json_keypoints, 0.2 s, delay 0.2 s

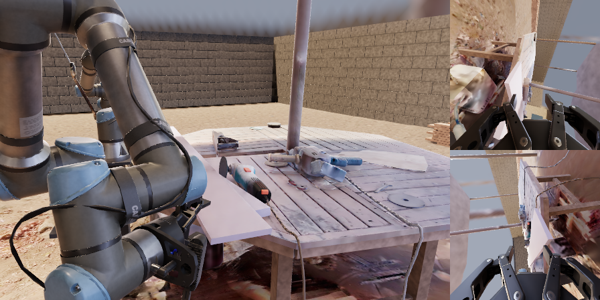R 284 -600 113, 64 76 -14, -18 -2 -98, 70. L 133 841 114, 87 -45 -19, 24 6 97, 67. Camera 201 -1193 421, 21 94 -26, 98 -21 0
{"right": {"points": [207.5, -690.8, 129.4, 292.3, -598.9, 157.4, 275.8, -600.9, 68.8]}, "left": {"points": [28.5, 895.4, 136.9, 143.5, 843.6, 156.3, 122.5, 838.6, 72.0]}}

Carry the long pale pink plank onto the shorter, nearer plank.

{"right": {"points": [206.5, -689.5, 128.0, 291.0, -597.3, 156.1, 274.3, -599.0, 67.6]}, "left": {"points": [28.7, 895.0, 137.4, 143.8, 843.1, 156.8, 122.5, 838.3, 71.8]}}
